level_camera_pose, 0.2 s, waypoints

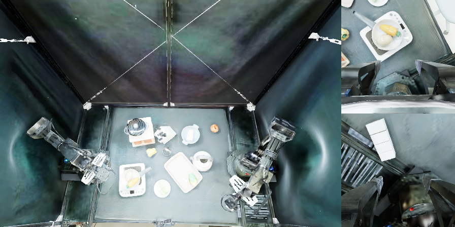R 359 1104 85, 1 100 1, -61 0 80, 62. L -329 1024 159, 33 93 -17, -47 0 -88, 63. Camera 1249, 0 90 44, 100 0 0
R590776271501600501439500580062 L418756290533593483453500412063

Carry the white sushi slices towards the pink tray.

R590779263500600500430500571063
